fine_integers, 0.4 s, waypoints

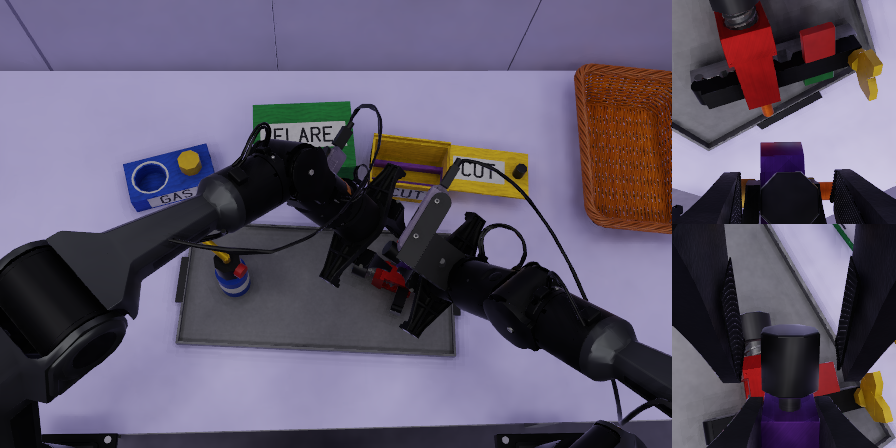R 250 -135 127, 44 35 -82, 82 -53 22, 22. L 267 -104 141, -14 -56 -82, 83 -52 22, 40. Camera -4 -6 855, 39 -4 -92, -1 -100 4
24997,-13464,12747,-25187,-14829,-9006,2204,26700,-10396,14083,23395,11941,-5448,4016

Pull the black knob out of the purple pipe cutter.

24989,-13463,12742,-25190,-14819,-9000,0,26635,-10425,14093,23439,11981,-5400,0
